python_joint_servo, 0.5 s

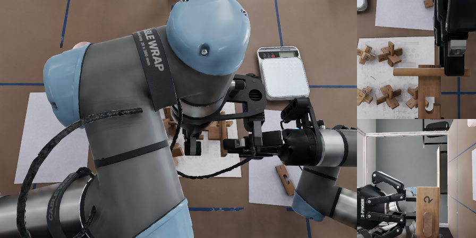R joints 28 -75 87 36 107 111, 314 -128 288, 1 100 2, -2 2 -100, 28. L joints -25 -156 -103 -55 -106 19, 342 -52 299, 0 0 -100, -100 1 0, 28. Camera 182 -25 809, 34 -1 -94, 0 -100 1
right.servo_j([0.490, -1.306, 1.520, 0.622, 1.872, 1.938])
right.gripper.move(0.028)
left.servo_j([-0.444, -2.714, -1.803, -0.954, -1.850, 0.325])
left.gripper.move(0.028)

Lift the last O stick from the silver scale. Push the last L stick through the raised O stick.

right.servo_j([0.470, -1.259, 1.506, 0.596, 1.852, 1.926])
right.gripper.move(0.000)
left.gripper.move(0.000)
